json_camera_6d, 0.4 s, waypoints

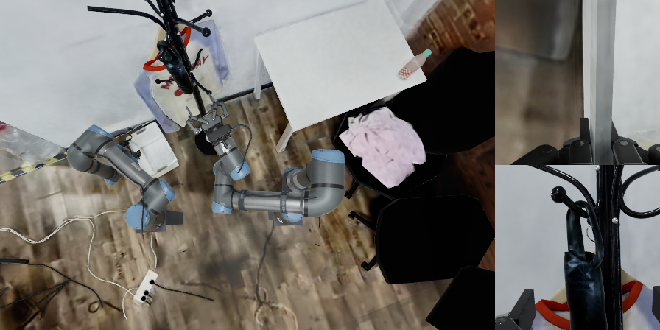R -180 -234 971, -51 -86 -10, 85 -52 12, 88. L -813 -50 2000, 7 15 99, 86 -52 2, 13. Camera 2160, 2 -20 -98
{"right": {"position": [-0.180, -0.234, 0.971], "rotation": [0.158, 0.023, -0.987, 0.847, -0.516, 0.124], "gripper": 0.088}, "left": {"position": [-0.813, -0.050, 2.000], "rotation": [-0.512, -0.843, 0.164, 0.856, -0.516, 0.020], "gripper": 0.013}}

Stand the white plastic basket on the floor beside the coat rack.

{"right": {"position": [-0.180, -0.234, 0.971], "rotation": [0.163, 0.023, -0.986, 0.846, -0.517, 0.128], "gripper": 0.088}, "left": {"position": [-0.812, -0.048, 2.009], "rotation": [-0.511, -0.844, 0.164, 0.857, -0.515, 0.019], "gripper": 0.000}}
